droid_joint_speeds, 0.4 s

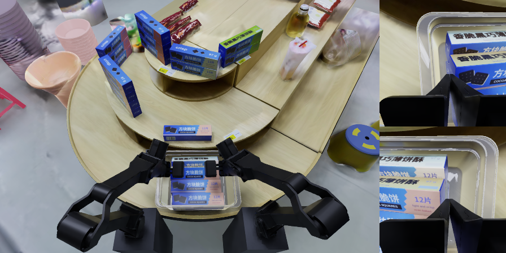R joints 32 75 27 -19 3 28, 221 -106 151, 36 15 -92, 7 -99 -13, 0. L joints -23 71 24 -19 0 -20, 222 135 150, 38 -16 -91, -8 -99 14, 0. Camera -138 16 1009, 55 2 -83, 0 -100 -2

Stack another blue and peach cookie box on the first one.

[0.02, 0.37, -0.19, 0.57, 0.02, 0.01, 1.00, -0.03, 0.41, -0.20, 0.62, -0.01, -0.03, 1.00]
